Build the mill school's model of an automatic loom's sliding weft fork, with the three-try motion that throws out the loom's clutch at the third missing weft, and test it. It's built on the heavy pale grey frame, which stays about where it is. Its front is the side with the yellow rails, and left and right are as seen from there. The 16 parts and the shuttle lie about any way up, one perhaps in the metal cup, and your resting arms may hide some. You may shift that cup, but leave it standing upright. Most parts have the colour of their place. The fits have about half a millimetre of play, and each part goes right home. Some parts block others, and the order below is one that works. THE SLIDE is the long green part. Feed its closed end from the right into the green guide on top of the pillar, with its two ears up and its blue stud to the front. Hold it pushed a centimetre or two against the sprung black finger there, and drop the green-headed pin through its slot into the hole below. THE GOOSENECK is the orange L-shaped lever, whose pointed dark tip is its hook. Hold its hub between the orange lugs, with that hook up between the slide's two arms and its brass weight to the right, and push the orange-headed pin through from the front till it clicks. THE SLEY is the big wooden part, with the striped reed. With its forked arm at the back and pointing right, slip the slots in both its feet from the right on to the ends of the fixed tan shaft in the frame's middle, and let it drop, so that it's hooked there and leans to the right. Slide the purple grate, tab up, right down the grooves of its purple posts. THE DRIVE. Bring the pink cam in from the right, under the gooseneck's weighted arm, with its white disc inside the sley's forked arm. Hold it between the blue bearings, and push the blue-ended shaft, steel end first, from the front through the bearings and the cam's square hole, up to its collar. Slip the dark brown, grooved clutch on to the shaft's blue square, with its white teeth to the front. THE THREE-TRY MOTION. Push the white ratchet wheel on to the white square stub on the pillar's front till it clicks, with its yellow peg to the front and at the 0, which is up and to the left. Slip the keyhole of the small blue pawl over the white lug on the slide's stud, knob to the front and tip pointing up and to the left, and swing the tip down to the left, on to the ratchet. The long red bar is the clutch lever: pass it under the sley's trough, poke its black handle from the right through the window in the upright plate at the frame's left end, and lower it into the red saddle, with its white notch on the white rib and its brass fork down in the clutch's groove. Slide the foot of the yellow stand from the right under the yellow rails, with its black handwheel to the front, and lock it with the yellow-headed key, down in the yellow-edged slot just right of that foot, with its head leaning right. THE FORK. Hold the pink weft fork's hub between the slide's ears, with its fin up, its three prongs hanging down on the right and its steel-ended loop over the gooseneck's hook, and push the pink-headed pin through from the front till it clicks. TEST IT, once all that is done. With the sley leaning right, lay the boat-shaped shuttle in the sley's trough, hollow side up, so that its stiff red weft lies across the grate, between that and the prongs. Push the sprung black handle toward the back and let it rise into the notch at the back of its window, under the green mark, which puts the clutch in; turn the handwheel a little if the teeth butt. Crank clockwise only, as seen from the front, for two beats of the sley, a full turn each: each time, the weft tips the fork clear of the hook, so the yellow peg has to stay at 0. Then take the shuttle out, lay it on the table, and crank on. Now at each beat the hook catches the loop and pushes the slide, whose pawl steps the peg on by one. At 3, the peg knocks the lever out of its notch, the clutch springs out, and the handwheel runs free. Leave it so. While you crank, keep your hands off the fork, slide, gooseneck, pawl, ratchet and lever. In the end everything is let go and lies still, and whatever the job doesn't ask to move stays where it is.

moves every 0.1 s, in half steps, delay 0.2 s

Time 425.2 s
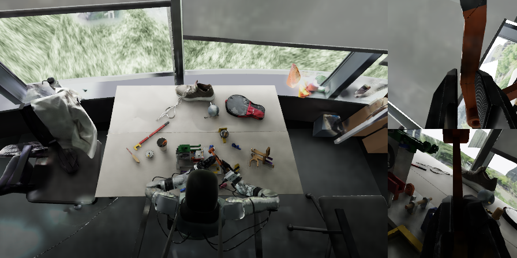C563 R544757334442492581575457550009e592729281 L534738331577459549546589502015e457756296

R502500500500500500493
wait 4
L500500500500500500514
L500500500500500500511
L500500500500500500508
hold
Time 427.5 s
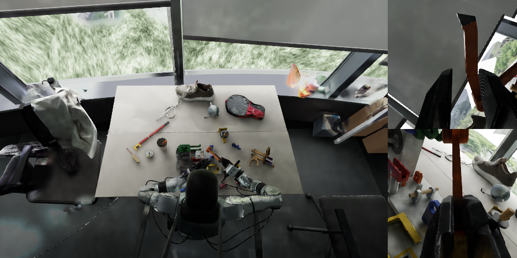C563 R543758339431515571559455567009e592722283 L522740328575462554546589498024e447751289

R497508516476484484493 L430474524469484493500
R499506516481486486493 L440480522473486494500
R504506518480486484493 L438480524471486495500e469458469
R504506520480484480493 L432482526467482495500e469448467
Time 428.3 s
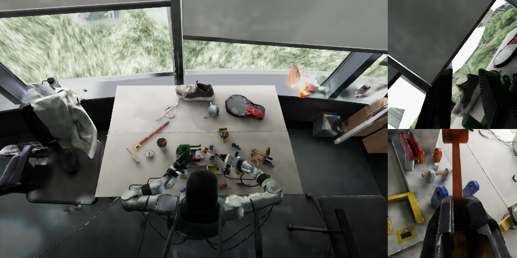C563 R543762343425544550536464586009e591716287 L501733335563479575551584481024e434735280

R502500524482486484493 L442488523477486492500
R502498526480482480493 L432492528475482492500
R501496530478480478493 L421500531471480493500
R505498530478482478493 L419488536477480490500
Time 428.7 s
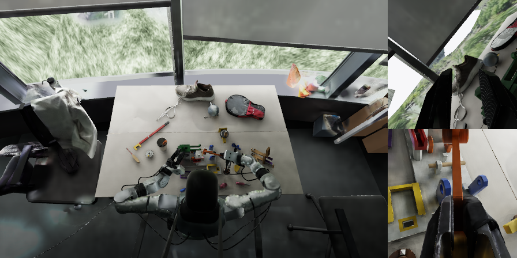C563 R542764345426558535522472593009e589716291 L491733338556493583554579471024e431723276

R504496524485488485493 L436482530487484493500
R504494526487490485493 L436494528484484495500
R502494526484486483493 L430514526474484498500
R500492526486486483493 L430520524474484498500
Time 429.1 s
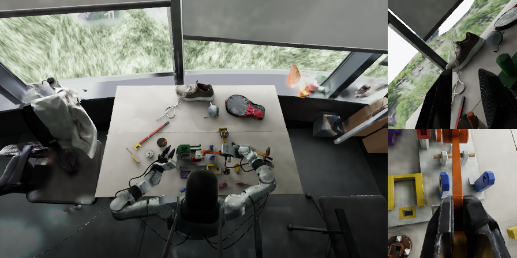C563 R542766348431571516508485599009e584716300 L478733343547504588561571465024e431718269

R500496524486488481493 L430522524476482498500
R492498523486488481493 L424530525474482496500
R486498523489488485493 L428530523474482496500
R498494518495496490493 L424534523474480496500
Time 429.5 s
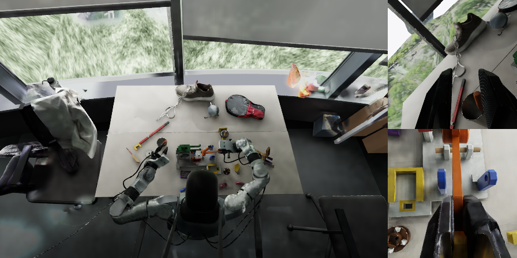C563 R540767351438578501496496600009e578717306 L467737347539517590565564460024e431718266

R505490516 L424536523474480496500
R503486512 L426536523474482496500
R501486512 L449522515484488497500
R497486510 L457522512486488497500
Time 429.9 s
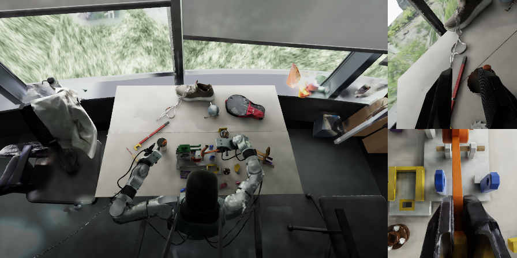C563 R540768352441581496494500600009e574718310 L456743351532530590570557457024e431718267

R497486510 L461520510486488497500
R499490506 L459520512486488497500
R498496504 L463518509488490497500
L469512509492492499500
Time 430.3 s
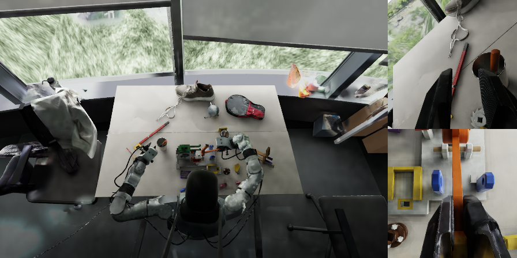C563 R540766353441581498494499600009e574717310 L451746352528537589573552455024e431717268

L472510507494492499500
L475508508494494499500
L477506508494494499500
L477506508494494499500
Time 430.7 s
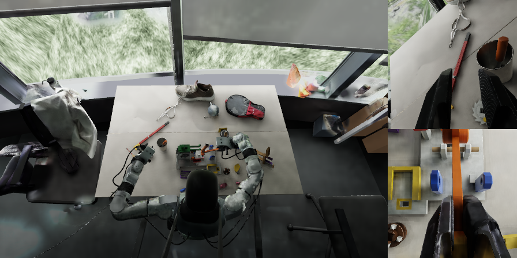C563 R540766353441581498494499600009e573717310 L447749353526541588574550455024e431717270

L478504506496494498500
L482502506498494498500
L488498505
L490496505
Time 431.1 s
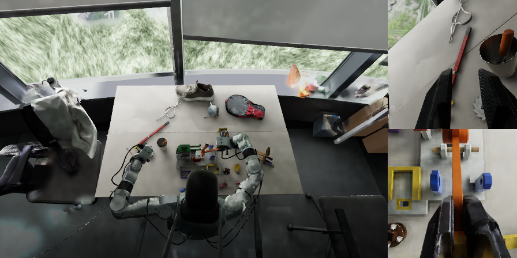C563 R540766353441581498494498600009e573717310 L445750353525544586575548454024e431716271

L490494505
L490494505
L492494505
L494496503
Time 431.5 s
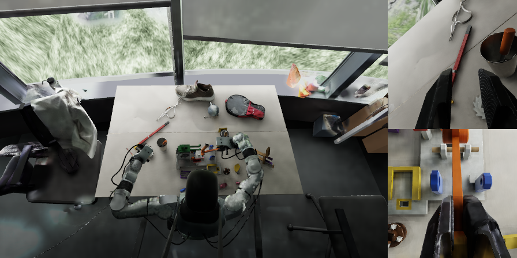C563 R540766353441581498494498600009e573717310 L445750354524544587576547455024e431716271

L496498500
hold
hold
hold
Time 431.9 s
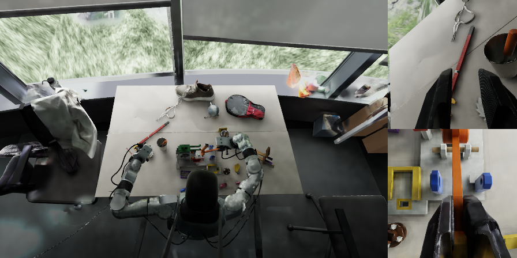C563 R540766353441581498494498600009e573717310 L444750354524543587576548456024e431716271

hold
R494502501
R488504499
R488504499
R488504499
R486504499
R488504499
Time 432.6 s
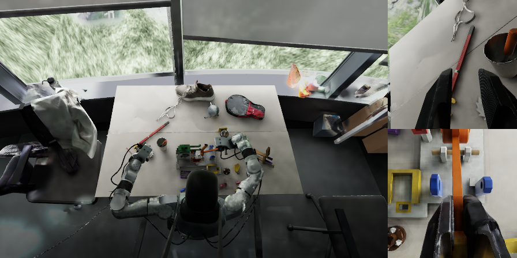C563 R538767353441581498494498600009e573717311 L444750354524543587576548456024e431716271

R486504497
R486506497
R486504497
R486504497
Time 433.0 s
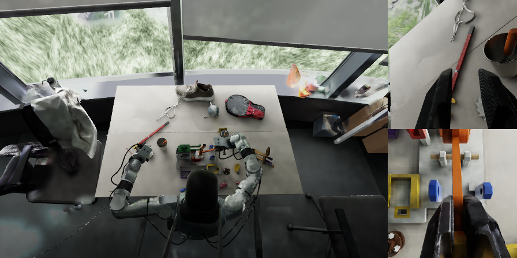C563 R536767353441581498494498600009e572717311 L444750354524543587576547456024e431716271

R486504497
R488506497
R486504497
R484504497
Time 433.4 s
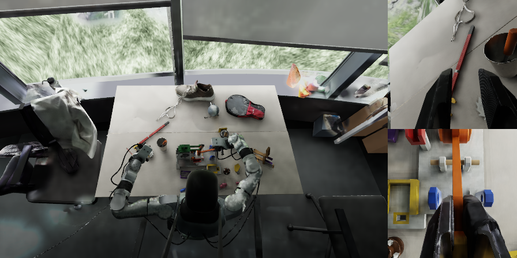C563 R533768353441581498494498600009e572717311 L444750354524543587576547456024e431716271

R486504497
R486504497
R486506497
R486504497
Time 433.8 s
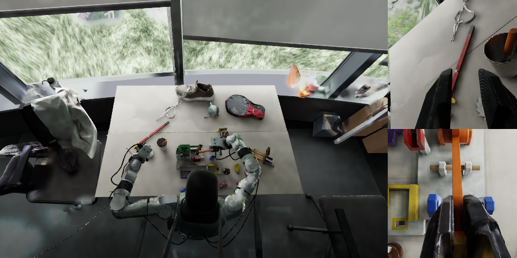C563 R531768353442581498494498600009e571717312 L444750354524543587576547456024e431716271

R486504497
R484504497
R486504497
R488504497
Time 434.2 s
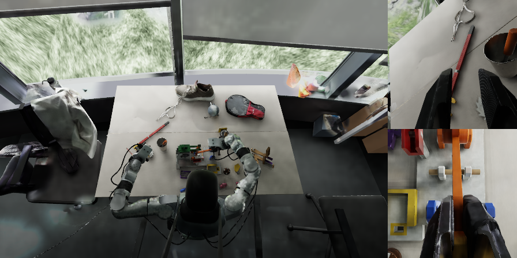C563 R529769353442581498494498600009e570718312 L444750354524543587576547456024e431716271

R490506497498502504493
R490508497
R490510497499500506493
R488512495499500506493
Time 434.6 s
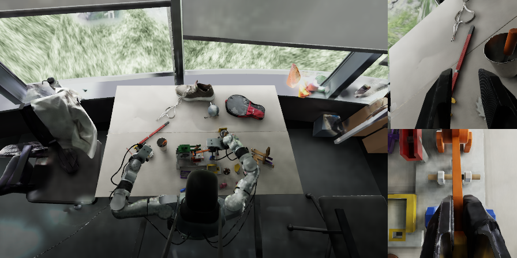C563 R527770353441581499495498600009e570718313 L444750354524543587576547456024e431716271

R490510497499500506493
R494510499
R496512498498502500493
R500512498498502496493
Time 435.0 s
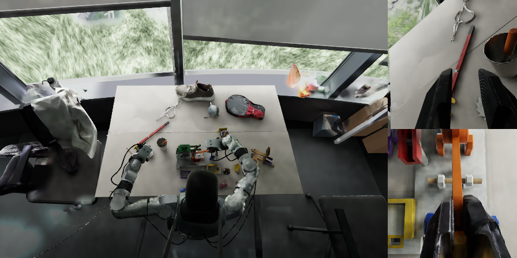C563 R526771353440580498494498600009e569719313 L444750354524543587576547456024e431716271

R500514496
R500518496
R502520498500500496493
R502522498
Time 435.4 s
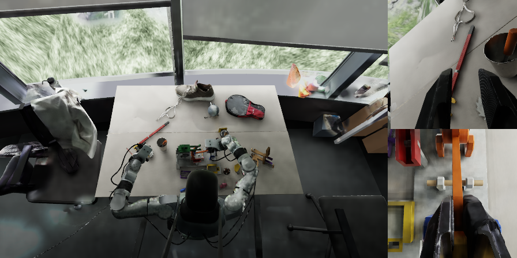C563 R525772353440580498494498600009e568720313 L444750354524543587576547456024e431716271

R504522498
R504518498
R504512498
R504508498
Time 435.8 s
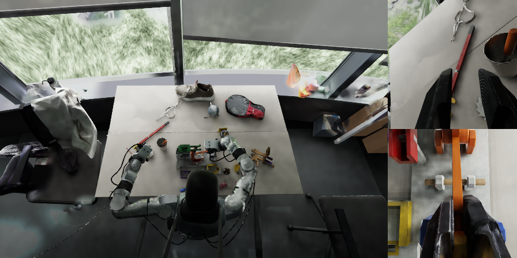C563 R525775353441581498494498600009e568721314 L444750354524543587576547456024e431716271

R504508498
R504508498
R502506498
hold
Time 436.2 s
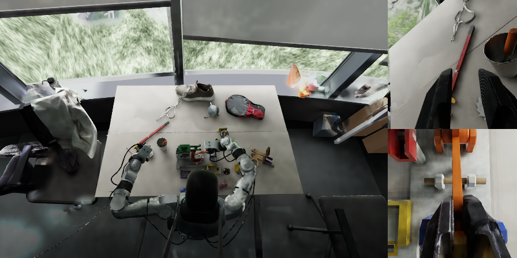C563 R525776353441581498494498600009e568722314 L444750354524543587576547456024e431716271

hold
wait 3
L513506507497496494512
L524514516495492488512
L546528518484488483507
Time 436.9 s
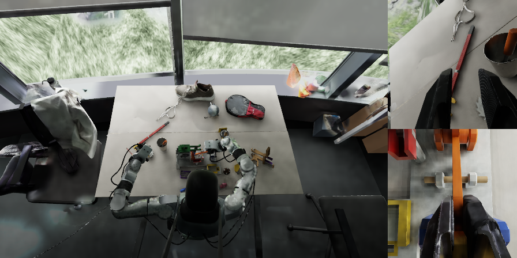C563 R525776353441581498494498600009e568722314 L444750354523543587576548456030e432715273

L558536515478488482500
L543534506481490488500
L532536495479492492500
L527538489480492496500
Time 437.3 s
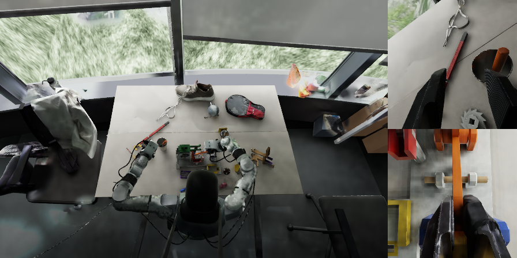C563 R525776353441581498494498600009e568722314 L454751359524546585581539456036e432713279

L531538487478496500500
L523544484477498508500
L517530492483500510500
L514524495487502509500
